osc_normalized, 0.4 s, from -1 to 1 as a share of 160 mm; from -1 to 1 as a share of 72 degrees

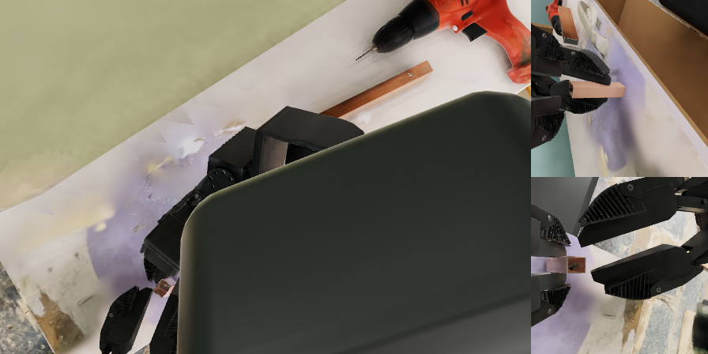R 182 157 33, -23 67 -71, 94 34 1, 16. L 167 171 96, 56 -62 -55, 74 67 0, 23. Camera 121 39 824, 14 -9 -99, -55 -84 0

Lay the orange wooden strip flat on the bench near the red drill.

[0.009, -0.009, 0.004, 0.000, 0.005, -0.001, 0.12, -0.131, 0.147, 0.171, 0.000, 0.000, 0.000, 0.43]
